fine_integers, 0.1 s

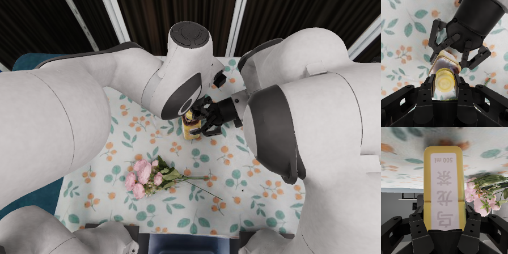R 396 7 96, -27 90 -34, -96 -29 0, 52. L 393 9 202, 1 0 -100, -69 -72 -1, 28. Camera 89 -7 859, 36 2 -93, 5 -100 -1
39568,671,9610,-17128,12677,11913,5193,39335,928,20155,-29144,11681,-236,2828

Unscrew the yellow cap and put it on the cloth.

39572,670,9612,-17124,12681,11918,1238,39452,1023,21027,-29435,10899,77,7
